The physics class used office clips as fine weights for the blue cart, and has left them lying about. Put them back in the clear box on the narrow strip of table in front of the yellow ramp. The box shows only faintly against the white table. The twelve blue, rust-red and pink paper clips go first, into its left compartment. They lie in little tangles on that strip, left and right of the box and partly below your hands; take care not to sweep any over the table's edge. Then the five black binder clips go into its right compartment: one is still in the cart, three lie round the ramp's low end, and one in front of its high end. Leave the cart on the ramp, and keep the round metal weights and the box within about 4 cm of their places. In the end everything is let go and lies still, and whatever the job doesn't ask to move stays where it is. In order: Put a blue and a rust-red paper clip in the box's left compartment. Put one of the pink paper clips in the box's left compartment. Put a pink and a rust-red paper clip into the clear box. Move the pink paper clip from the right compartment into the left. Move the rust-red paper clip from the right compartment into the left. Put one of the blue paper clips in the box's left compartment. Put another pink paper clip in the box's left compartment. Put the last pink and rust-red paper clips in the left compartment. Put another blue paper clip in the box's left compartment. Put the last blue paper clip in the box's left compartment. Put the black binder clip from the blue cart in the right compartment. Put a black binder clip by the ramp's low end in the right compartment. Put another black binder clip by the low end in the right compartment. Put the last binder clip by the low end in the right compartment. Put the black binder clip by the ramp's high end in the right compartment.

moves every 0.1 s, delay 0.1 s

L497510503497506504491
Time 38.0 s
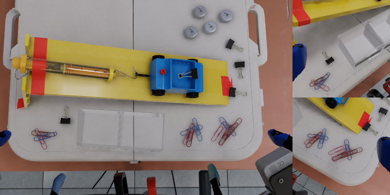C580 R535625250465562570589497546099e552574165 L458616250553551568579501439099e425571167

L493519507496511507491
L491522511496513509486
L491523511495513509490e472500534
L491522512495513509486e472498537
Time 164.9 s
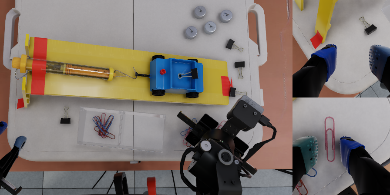C580 R534659259523593528577500436022e523594194 L440637260543567560580501441037e414574186

R499505497498500501486
R498505495498500501486
R497505495498499502494
R497503494
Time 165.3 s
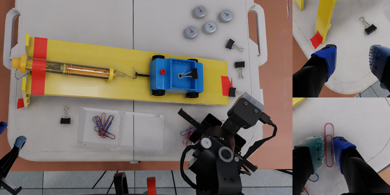C580 R534659260524593529577500436009e523594195 L440637260543567560580501441037e414574186

R497503494
R498503494
R498502491498493501500
R497502487497485500500
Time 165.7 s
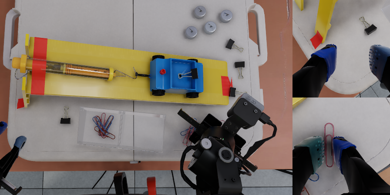C580 R534659260523593529578500438009e524594194 L440637260543567560580501441037e414574186

R498502484498482500500
R498502483498483500500
R499502487498490500500
R499502488499491500500e516497491
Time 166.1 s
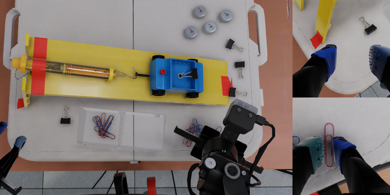C580 R533659256516593533589500455009e528593189 L440637260543567560580501441037e414574186

R498502488499489500500e519497491
R499502487498487499500
R498501488498488500500
R498501488498489500500
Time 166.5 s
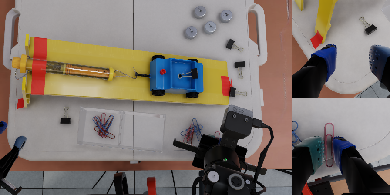C580 R532659253511593535595500469009e534592186 L440637260543567560580501441037e414574186

R498501488499489500500
R498501490499492500500
R499501492498496500500
R499501495
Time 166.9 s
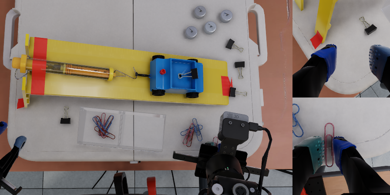C580 R532659251508593536598500479009e537591184 L440637260543567560580501441037e414574186

R499501496
R499501496
R499501496
R499501497
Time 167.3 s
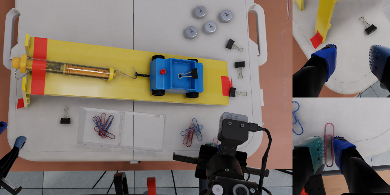C580 R532659250507593535598500480009e537591184 L440637260543567560580501441037e414574186

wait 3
R500501498
R500500497
R500498499
R501496501
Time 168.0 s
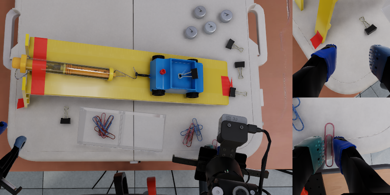C580 R531659249507594535598500481009e537591183 L440637260543567560580501441037e414574186

R501497502501501500511
R501498503502501500511
R501498502501500500506
R501498503
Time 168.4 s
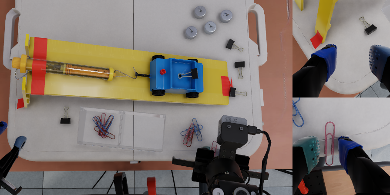C580 R531658249506594533598500481019e537590183 L440637260543567560580501441037e414574186

R502498504
R502498503
R500497497501500499513
R498496493501499499513
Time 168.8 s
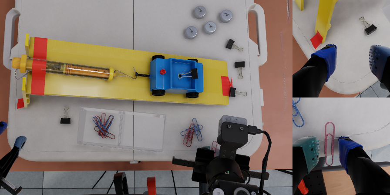C580 R531658249506594534598500481022e537590182 L440637260543567560580501441037e414574186

R498498490500499500507
R498498491
R499498492500499500500
R498498492
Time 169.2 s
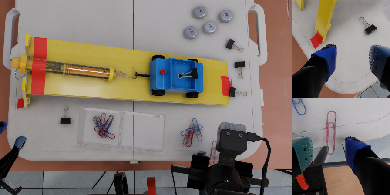C580 R530657246506594534598501482032e538589179 L440637260543567560580501441037e414574186

R498498492500498499500
R498499493
R500499497
hold
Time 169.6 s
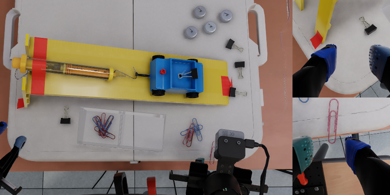C580 R529656243505594534599500484032e538588177 L440637260543567560580501441037e414574186

hold
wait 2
R500504499501500500491
R500507498501500500491
R500510496499500500495
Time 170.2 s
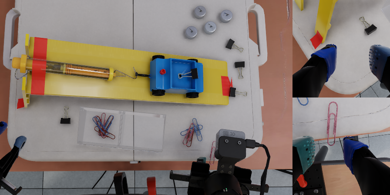C580 R530656244506593536599500484028e538588177 L440637260543567560580501441037e414574186

R499510497
R498506500
R498502504
R498501505
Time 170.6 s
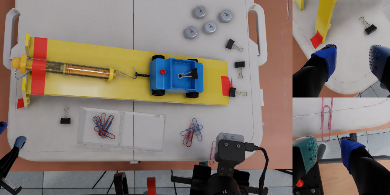C580 R531659242507594535599499484023e538588177 L440637260543567560580501441037e414574186

R498501503
R498501501500500501485
R498501501500500501485
R498501500499500501493
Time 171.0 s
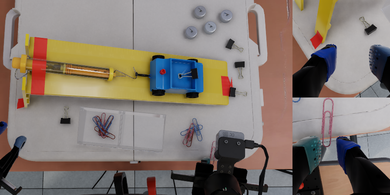C580 R531659243507593535599499484016e538589178 L440637260543567560580501441037e414574186

hold
hold
hold
R500493500
R500486499
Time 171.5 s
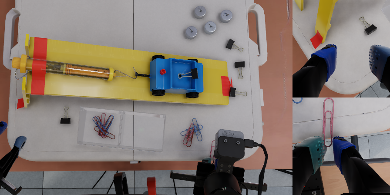C580 R530659243506594535599499484009e538589178 L440637260543567560580501441037e414574186

R500480504
R502480506
R503487506
R503494504
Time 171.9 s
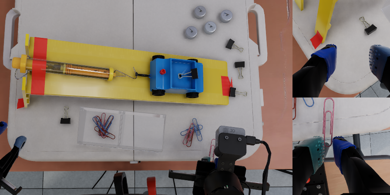C580 R529654244504594533599501485009e538588178 L440637260543567560580501441037e414574186

R502498501
R502498501
R502498501
R502499501
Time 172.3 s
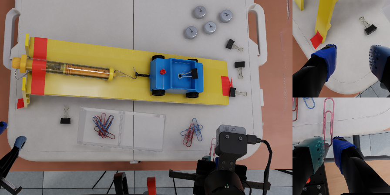C580 R529653244504594534599501485009e539588178 L440637260543567560580501441037e414574186

hold
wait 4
R500484500499492499500
R500468500498484499500
R494464504498481499500
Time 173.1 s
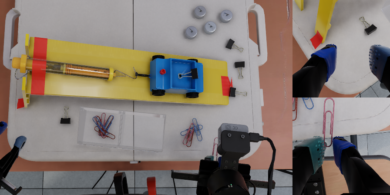C580 R530648245504594533600499491009e541588178 L440637260543567560580501441037e414574186

R487470504497481499500
R475480509498481499500
R468487514499481499500
R475493510500488500500
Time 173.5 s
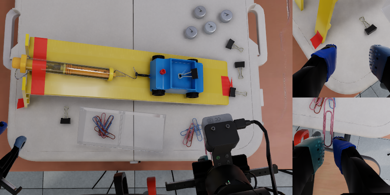C580 R526639245499596528599497514009e547587181 L440637260543567560580501441037e414574186

R474497511500490500500
R468500510497487500500
R466499512498487501500
R467499513499488500500
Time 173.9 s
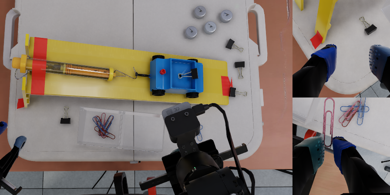C580 R514637249494597525595498532009e544591189 L440637260543567560580501441037e414574186

R465500512498486499500
R466499511498487500500
R467498512499487500500
R465499512498486500500
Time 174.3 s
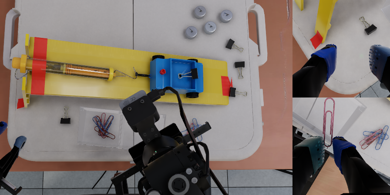C580 R502637253491597521588498548009e537593198 L440637260543567560580501441037e414574186

R467499511498487500500
R467498512498487500500
R464499512498486499500e484494534
R467499511498488499500e487493534
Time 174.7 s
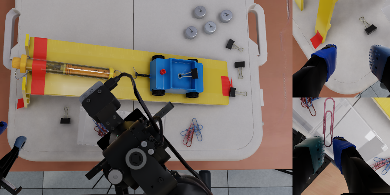C580 R490638257488598516577499563009e530594208 L440637260543567560580501441037e414574186

R478507511500490499500
R483514509500492500500
R487516503498494499500
R492514501499496499500e498495512
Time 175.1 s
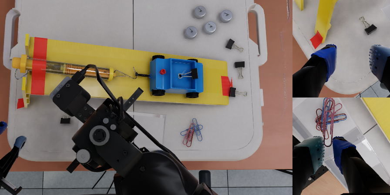C580 R480641261487598513567500574009e526591217 L440637260543567560580501441037e414574186

R496512501e503496511
R501512502
R502510501
R500508499
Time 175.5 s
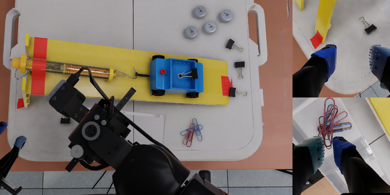C580 R478646261486598512564500576009e525590221 L440637260543567560580501441037e414574186

R499508500499499500500
R499508499e502497507
R498507500e503497508
R500504502
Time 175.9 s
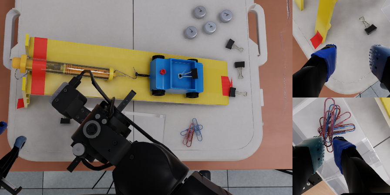C580 R477649261486599510564501577009e525590222 L440637260543567560580501441037e414574186

R502502501
hold
hold
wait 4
R500500501500499500508
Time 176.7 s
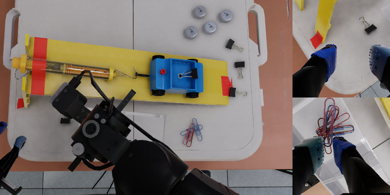C580 R477650261487599510564500577009e525589223 L440637260543567560580501441037e414574186

R500500500500499500508
R500500500500500500505
hold
hold
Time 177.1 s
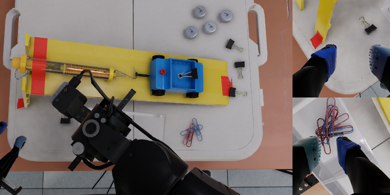C580 R477650261487599511564500577016e525589223 L440637260543567560580501441037e414574186

hold
R506482501501502501500
R511463502503504502500
R522471505506508505508
R531489505507510506508
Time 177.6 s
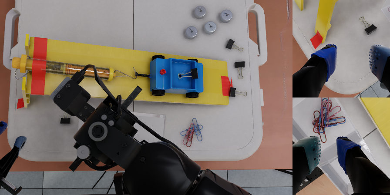C580 R481641262485598515566499575018e531589222 L440637260543567560580501441037e414574186

R536501502505510504505
R535501502505510504507
R535500503506511505507
R536501503506511504500
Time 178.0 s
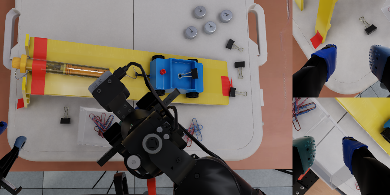C580 R492640264482595524575498566027e541590216 L440637260543567560580501441037e414574186

R536501503506510504507
R537500503506511505506
R538501503505511504500
R536507502506511504506
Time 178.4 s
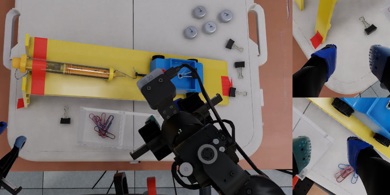C580 R508640267480590537585498552036e552588207 L440637260543567560580501441037e414574186

R534511502506512505506
R528512499504510503500
R517517498502507501500
R506519498501504501500
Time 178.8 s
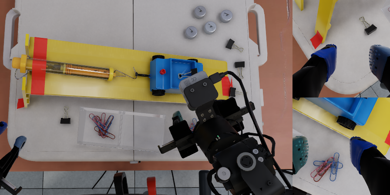C580 R519643269480585548592499540042e557586200 L440637260543567560580501441037e414574186

R502519497500503501500
R500516498501502501500
R500513498500502501500
R500511498500502501500
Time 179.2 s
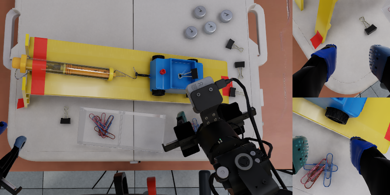C580 R521649269482584551594499535042e555587199 L440637260543567560580501441037e414574186

R499509499
R499509499500501501500
R499508499
R499508499500501501500
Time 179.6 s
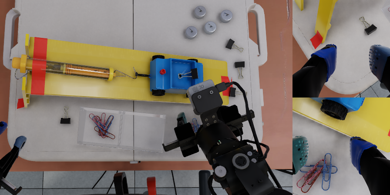C580 R522653269482583552594499533042e553588199 L440637260543567560580501441037e414574186

R498505499
R498502499
hold
hold
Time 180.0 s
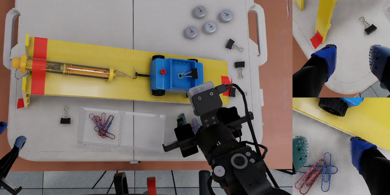C580 R522654268482583552595500532042e553588199 L440637260543567560580501441037e414574186

hold
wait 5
R499498494497505500500
R499496489495511500500
R496496487493514500500
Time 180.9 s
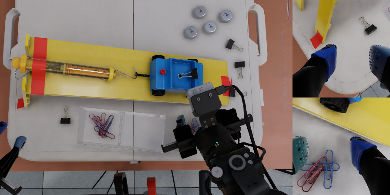C580 R521654267485585551596500529042e552588199 L440637260543567560580501441037e414574186

R496498488492514500500
R495499489492514501495
R496499488492515501495
R496499488492515501495
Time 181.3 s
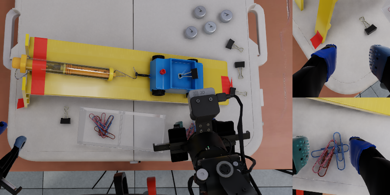C580 R521654262495590543600502508039e549590197 L440637260543567560580501441037e414574186

R496499488492515501500
R497499489492515500500
R497499490492514500500e479506494
R497499495496508501500e480505492
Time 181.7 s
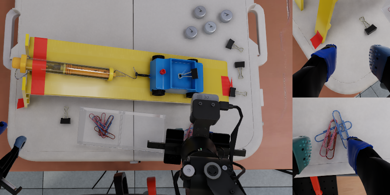C580 R520654257503594533599501489035e545591196 L440637260543567560580501441037e414574186

R496501494497506502500
R499503492496506500500
R499503492496506500500
R499503492497506500500e482502492
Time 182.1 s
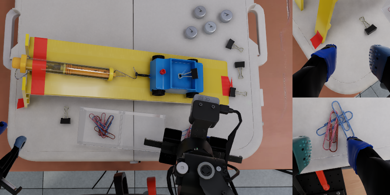C580 R519654255505596528598501478035e539593194 L440637260543567560580501441037e414574186

R500503494497505500500e481502491
R497504493497503502500
R500502497
R501501498
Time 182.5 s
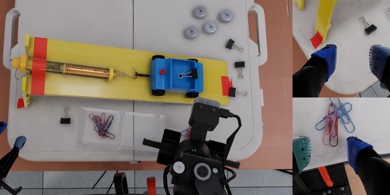C580 R518655254507597525596500473035e534593192 L440637260543567560580501441037e414574186

hold
hold
R500505499500501500488
R499509500500501500488
R498509499499500500494
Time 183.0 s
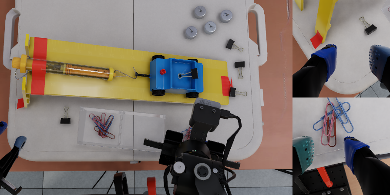C580 R519655253507597525596500473030e534593192 L440637260543567560580501441037e414574186

R499507500
R500504502
R500503502e492501499
R499503502e492501499
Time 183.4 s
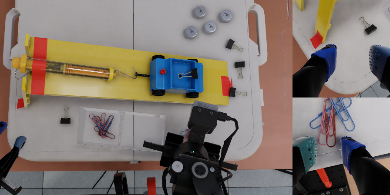C580 R519659253507597524596499473024e533593192 L440637260543567560580501441037e414574186

R499504500
R499504499500500501484
R500503498499500501484
R499503496499500501493
